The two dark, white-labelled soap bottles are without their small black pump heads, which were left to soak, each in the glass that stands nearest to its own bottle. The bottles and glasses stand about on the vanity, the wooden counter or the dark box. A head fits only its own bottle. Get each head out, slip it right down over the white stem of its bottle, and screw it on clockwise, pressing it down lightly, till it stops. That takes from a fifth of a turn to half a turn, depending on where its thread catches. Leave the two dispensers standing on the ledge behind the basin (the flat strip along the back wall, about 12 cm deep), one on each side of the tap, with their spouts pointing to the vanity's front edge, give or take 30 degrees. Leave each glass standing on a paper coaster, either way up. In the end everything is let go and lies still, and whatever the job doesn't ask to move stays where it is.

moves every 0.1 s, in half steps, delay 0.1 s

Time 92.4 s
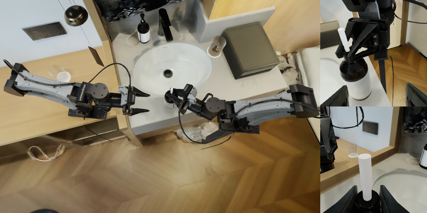C573 R520680323413504549549499587026 L498675307598520502500508400060

R508486495498498508490
R508484497498500508490
R506488498
R506488498
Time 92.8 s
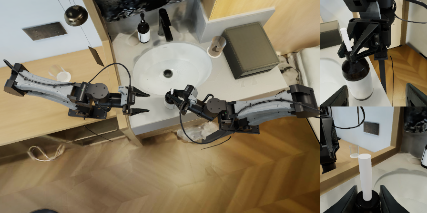C573 R520680322413503548548500587026 L498675307598520502500508400060

R504488500
R504488500
R504488500
R504488500
R504488500
R504490500
R504492500
hold
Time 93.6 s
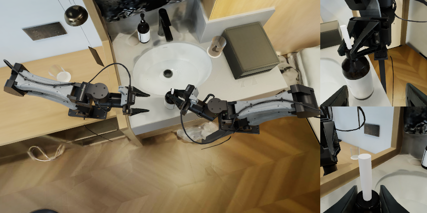C573 R520679322412502548548501588026 L498675307598520502500508400060

hold
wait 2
R501514502
R500526500
R498538501
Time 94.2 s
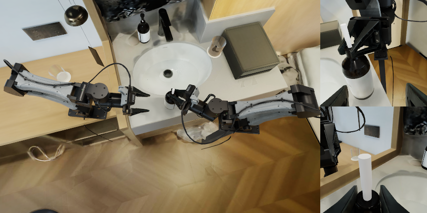C573 R521679321412500548548502588026 L498675307598520502500508400060

R496548500500500493490
R496560500500500486490
R496562500501500483490
R496554500500500486490
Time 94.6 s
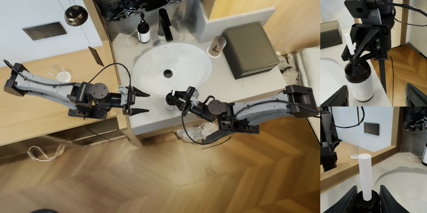C573 R522684321412501548548501588026 L498675307598520502500508400060

R496546500501500487490
R496544500500500486540
R497544502500500486540
R497542502500500486535
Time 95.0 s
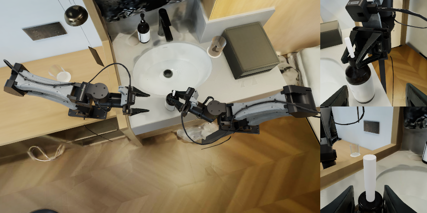C573 R522685322412501548548502588049 L498675307598520502500508400060

R497544502500500486506
R497544502500500486500
R497544502500500486500
R497544502499500484500
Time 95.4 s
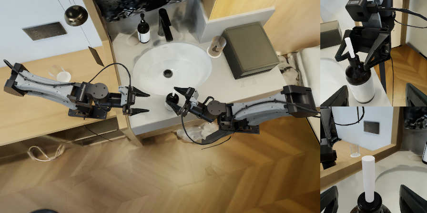C573 R522685322412501548548502588069 L498675307598520502500508400060

R497544502501500483500
R508524497501500490500
R516506492500502496500
R536488482497502495500
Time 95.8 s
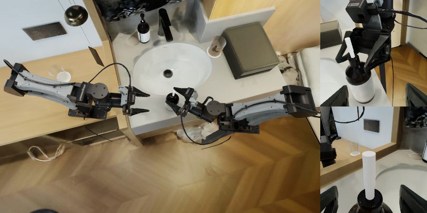C573 R521686321412502548548501588069 L498675307598520502500508400060

R552474474496502493500
R566468482495508492500
R570466491495514492500
R569476527494530490527
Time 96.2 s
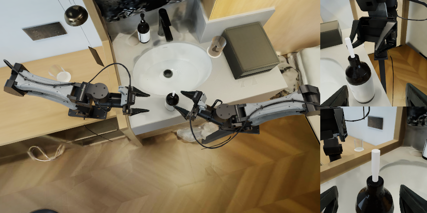C573 R529683316411507545545500589069 L498675307598520502500508400060

R567476557495546492527
R561486589495560492513
R558494607495568492500
R551502619491572494500
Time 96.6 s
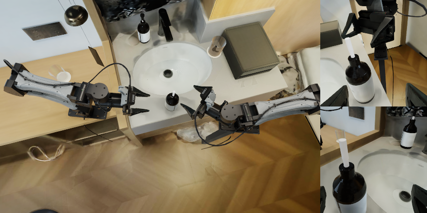C573 R541683322422516561561497579095 L499675307598520502500508400060

R546504625490576495500
R544510619492574495500
R549512616493574497500
R559514609498574497500
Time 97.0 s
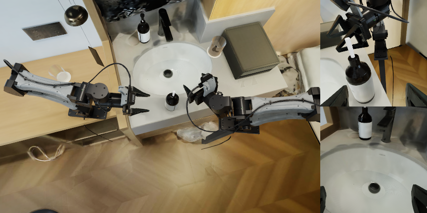C573 R548686340451524584585495552095 L499675307598520502500508400060

R565506608502576499500
R572510606503576501500
R575514608501574502500
R578520612500574507500
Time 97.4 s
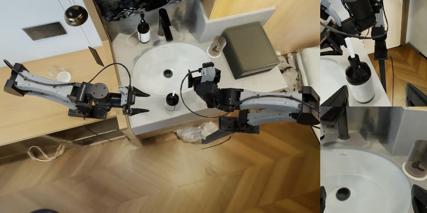C573 R556690354481527594597493522095 L498675307598520502500508400060

R574524614497572511500
R576524606499568513500
R576522599502564515500
R562510572506548513500
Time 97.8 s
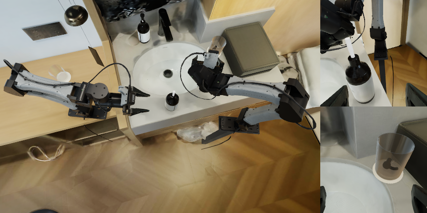C573 R570697374520531593598496480095 L498675307598520502500508400060

R547504548507536507500
R528496525507522503500
R517494515506514498500
R514494510504510495500
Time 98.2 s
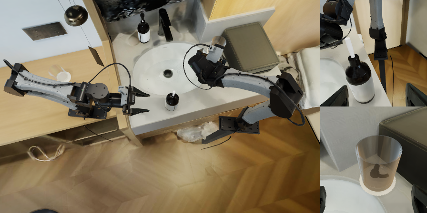C573 R576699380532531589594503465095 L498675307598520502500508400060

R511494510503510493500
R511494510502508492500
R511494510502508492500
R511494510502508492500
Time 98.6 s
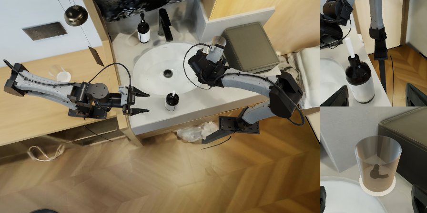C573 R576699380533531589593504464095 L498675307598520502500508400060

R511494510502508492500
R511494510502508492500
R511494510500508493500
R511494510500508493500
R509494506501506494500
R508496505501506494500
